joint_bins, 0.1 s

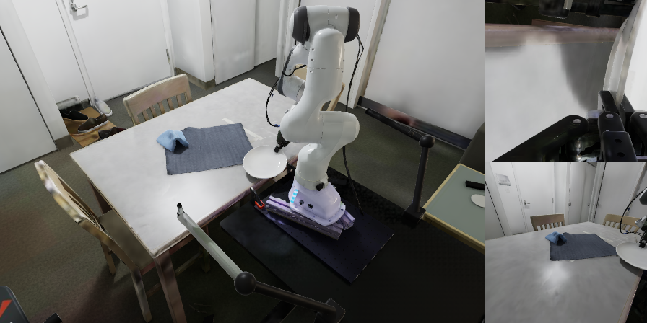R joints -45 18 -1 -145 33 118 -82, 263 -119 61, -6 74 -66, -8 66 75, 6. Camera -464 792 978, 55 -52 -65, -69 -73 0

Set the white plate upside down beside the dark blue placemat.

128 127 128 127 128 129 128 0
